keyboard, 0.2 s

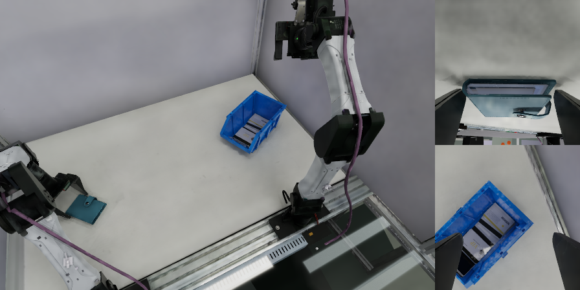R 232 455 727, -11 58 80, 99 4 10, 88. L -492 799 372, 26 96 -10, 34 1 94, 87. Camera 815, 0 79 62, 100 0 0

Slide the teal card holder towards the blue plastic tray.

-
